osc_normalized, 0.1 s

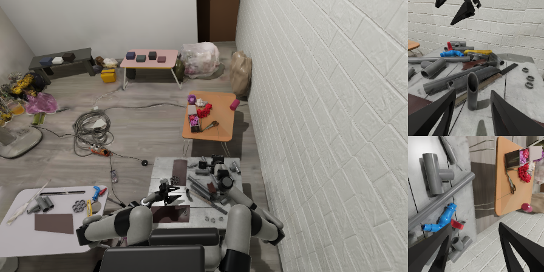R 505 -114 165, 68 19 -71, 74 -11 67, 61. L 352 97 96, 26 -95 -16, -96 -26 1, 44. Camera -119 -55 1183, 63 0 -77, -2 -100 -1

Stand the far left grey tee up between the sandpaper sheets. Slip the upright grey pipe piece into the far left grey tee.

[0.014, 0.101, -0.066, -0.089, 0.154, -0.044, -0.02, -0.002, 0.000, -0.003, -0.021, 0.003, -0.005, 0.01]
